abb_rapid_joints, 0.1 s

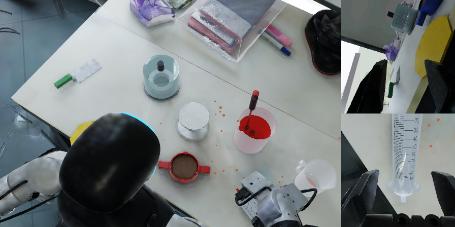R joints -9 -104 13 -38 35 59 56, 169 -270 73, 1 0 -100, 90 -43 1, 58. L joints 53 42 7 17 76 -50 81, 53 259 55, 95 -30 4, -6 -30 -95, 38. Camera -79 -151 927, 39 22 -89, 50 -87 0
T_ROB_R: MoveAbsJ [-9.2,-104.1,12.5,-38.3,35.1,59.1,55.8], vmax, fine, tool0;
T_ROB_R: g_MoveTo 58.2;
T_ROB_L: MoveAbsJ [53.0,41.8,7.2,17.2,75.8,-49.5,80.7], vmax, fine, tool0;
T_ROB_L: g_MoveTo 38.5;

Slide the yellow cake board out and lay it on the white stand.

T_ROB_R: MoveAbsJ [-10.4,-103.3,13.7,-37.9,33.4,60.2,57.2], vmax, fine, tool0;
T_ROB_R: g_MoveTo 59.0;
T_ROB_L: MoveAbsJ [55.5,23.0,7.6,10.3,78.9,-29.1,72.1], vmax, fine, tool0;
T_ROB_L: g_MoveTo 30.6;
